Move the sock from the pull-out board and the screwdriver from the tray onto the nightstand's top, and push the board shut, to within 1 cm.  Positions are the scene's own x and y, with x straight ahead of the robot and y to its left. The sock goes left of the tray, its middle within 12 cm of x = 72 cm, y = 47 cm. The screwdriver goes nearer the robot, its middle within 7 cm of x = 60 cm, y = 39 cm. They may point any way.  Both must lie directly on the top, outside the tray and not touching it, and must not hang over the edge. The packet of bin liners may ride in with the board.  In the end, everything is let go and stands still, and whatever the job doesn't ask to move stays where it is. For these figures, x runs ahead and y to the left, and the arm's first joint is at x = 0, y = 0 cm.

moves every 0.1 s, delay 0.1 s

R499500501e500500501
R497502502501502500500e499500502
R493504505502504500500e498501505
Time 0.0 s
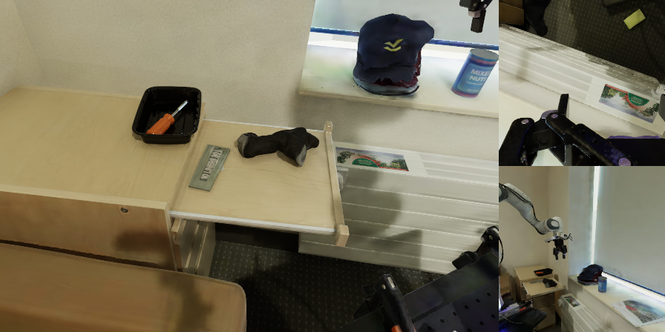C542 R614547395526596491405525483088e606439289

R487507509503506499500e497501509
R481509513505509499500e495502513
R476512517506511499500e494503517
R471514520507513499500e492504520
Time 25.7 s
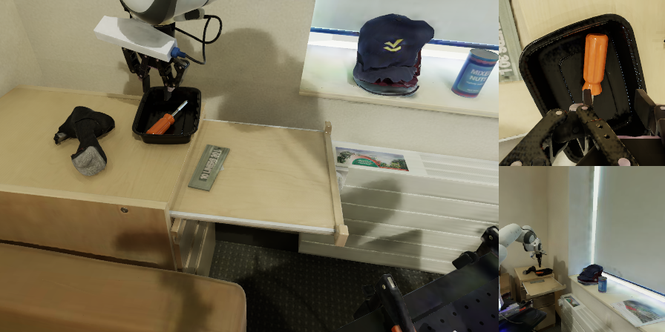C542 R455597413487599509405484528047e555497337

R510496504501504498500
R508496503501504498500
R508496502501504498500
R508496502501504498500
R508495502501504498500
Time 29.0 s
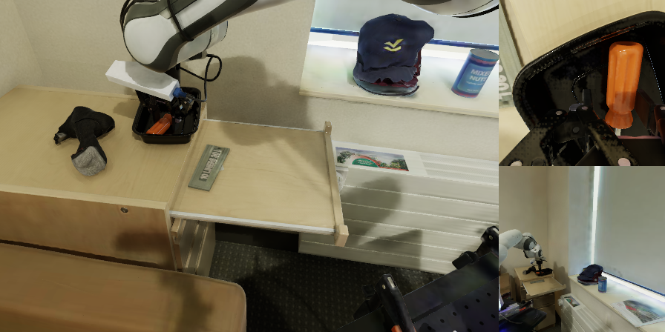C542 R457617412492599508406490534047e551511337

R492511508501499502493
R493508508501499502494
R494507507
R494507507
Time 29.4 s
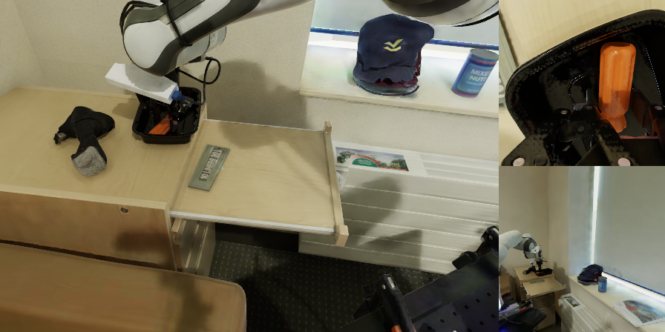C542 R457619413492599508407489534040e550514337

R495507506
R495505506
R495501506
R496498506
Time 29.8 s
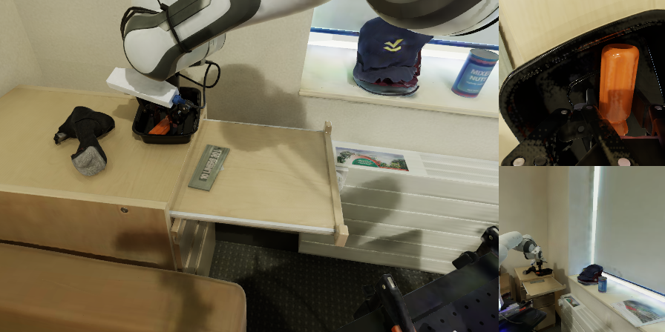C542 R456621413491599508406489533040e550516337

R498498504
R499498501500501500460
R500498500500501500460
R500498498500500500463
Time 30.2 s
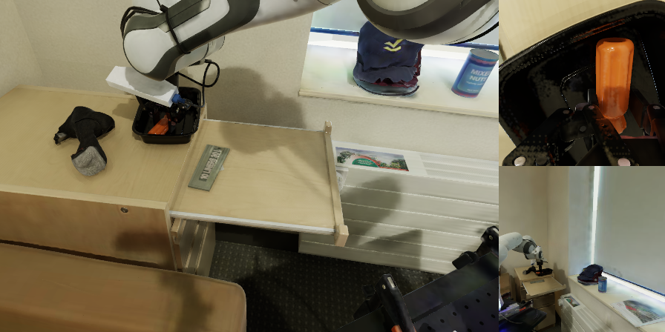C542 R455621415490599509406488533034e550518337

R500499498499500500469
R500499498499500500469
R500499498499500500469
R500499498
R500499498
R501499498
R501499499
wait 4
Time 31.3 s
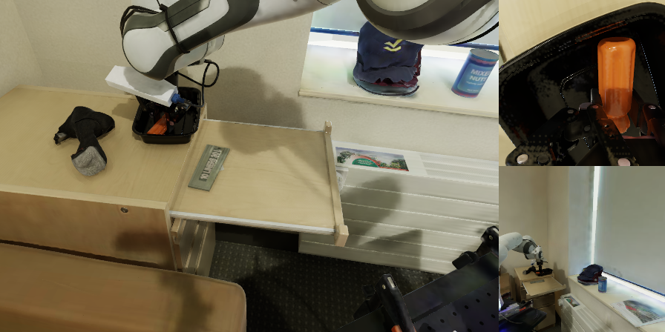C542 R455621415490599508407488533031e550518337

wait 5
R501488500
R501478500
R501461498
R501448494500498499490
R502450484500491499490
R503457475500484499490
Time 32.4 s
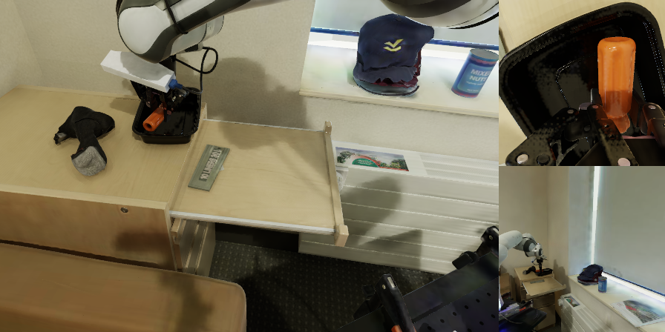C542 R454611415489599508406487532031e550512337

R504472466500479499490
R506484463501476499490
R505492462502475499490
R504497464503474500490
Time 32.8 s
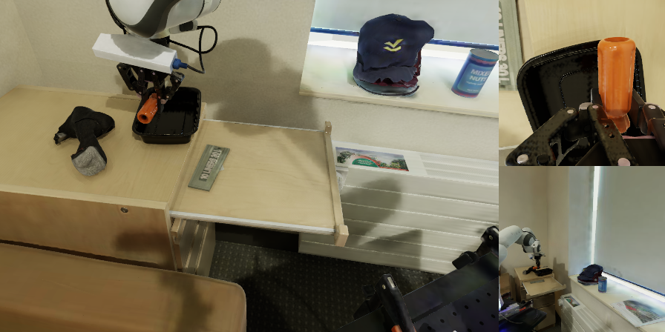C542 R453602406488599504402488513031e553500336

R504498465504474500490
R503498466504473501490
R502497467504473501490
R502496468504474501490
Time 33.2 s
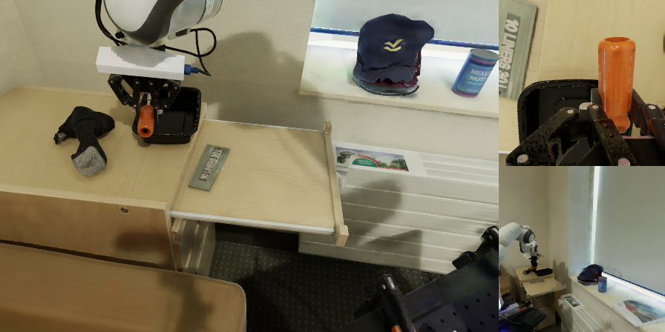C542 R452603394488599500402488486031e555494336

R501496469504474502490
R500496470504474502490
R500500471504474502490
R500504472505474502490
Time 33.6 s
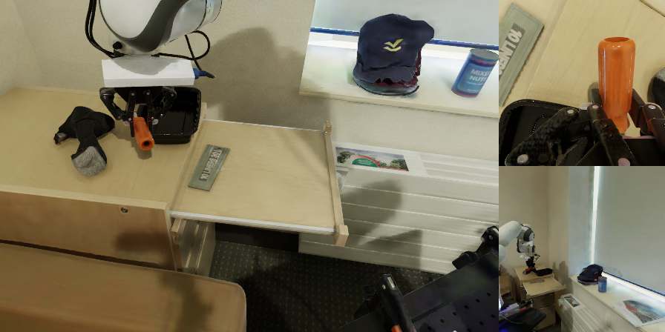C542 R452603382488599496409488461031e557490336

R499513476505475503490
R499521480504475503490
R499527490504483503490
R497528498504490503490
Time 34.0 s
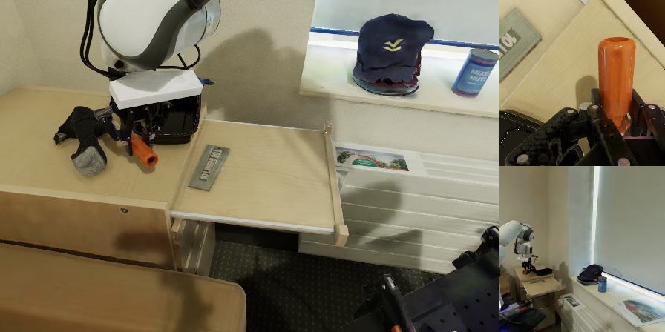C542 R453607373490599493422488439031e557489336

R495528504504495504490
R494524507504497504490
R493521509504498503490
R493517510504499503490
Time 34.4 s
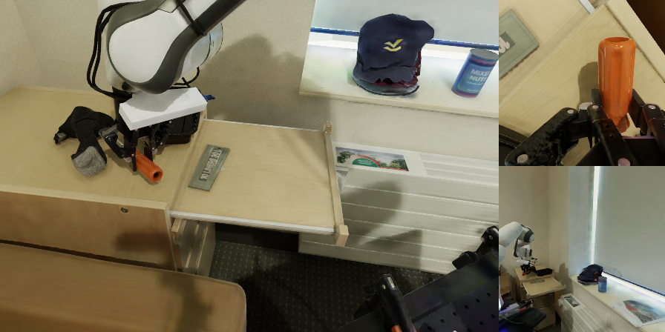C542 R454614370490599492426487434031e557492337

R492514511504500503490
R491513512504500503490
R490513513505500503490
R490513513505500503490
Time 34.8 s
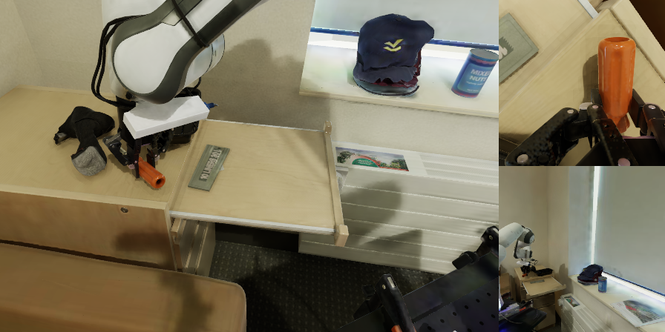C542 R454617370490599491426487434031e557493337

R489512513505500503490
R489510513505500503490
R488507513505500503490
R489506513505500503490
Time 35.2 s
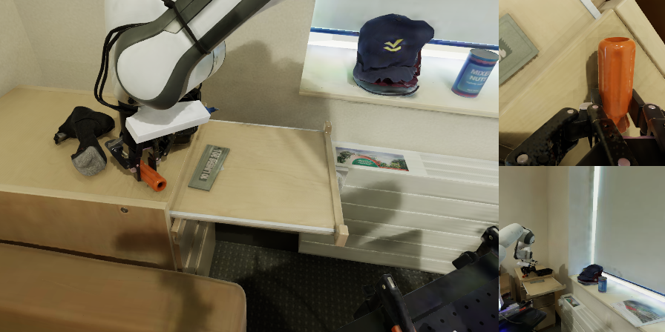C542 R455619370490599491426487434031e557495338

R489505512505500503490
R489504512505500503490
R489504512505500503490
R491504510504500502490
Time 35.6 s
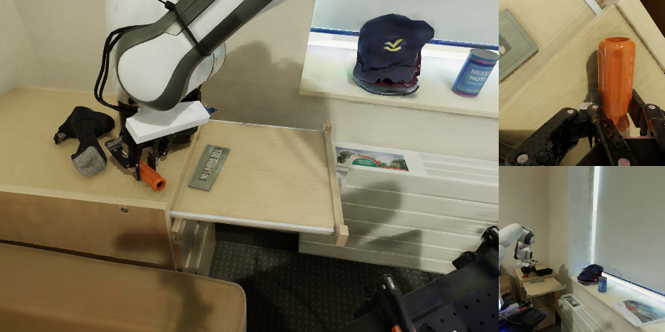C542 R454620371489599493427487433031e556495338

R493504506503500501490
R495502503
R498501501
hold
